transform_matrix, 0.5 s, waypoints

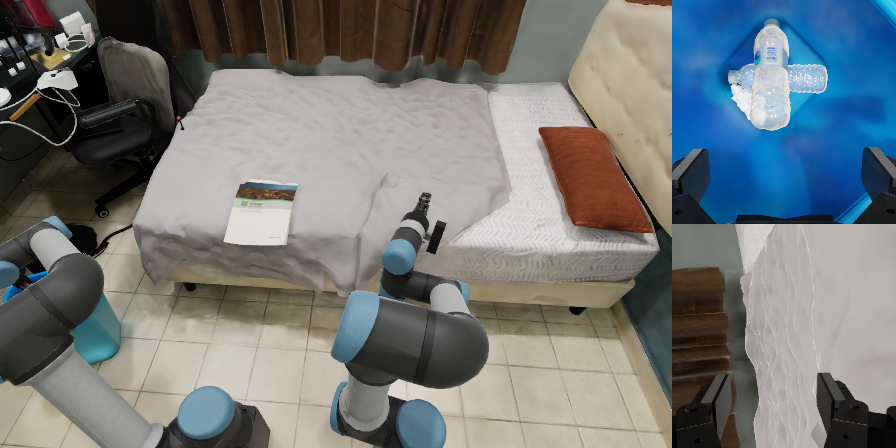R 569 -280 659, 90 -35 -27, -25 11 -96, 49. L 322 924 423, 0 0 -100, -38 -93 0, 85. Camera -211 -69 1475, 64 4 -76, 7 -100 0
right matrix: -0.362 -0.248 0.898 0.569 -0.932 0.111 -0.345 -0.280 -0.014 -0.962 -0.271 0.659; gripper: 0.049
left matrix: 0.926 -0.377 0.002 0.322 -0.377 -0.926 0.002 0.924 0.002 -0.002 -1.000 0.423; gripper: 0.085

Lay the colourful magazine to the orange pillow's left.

right matrix: -0.192 -0.276 0.942 0.601 -0.981 0.069 -0.180 -0.056 -0.015 -0.959 -0.284 0.624
left matrix: 0.927 -0.376 0.002 0.322 -0.376 -0.927 0.002 0.925 0.002 -0.002 -1.000 0.423
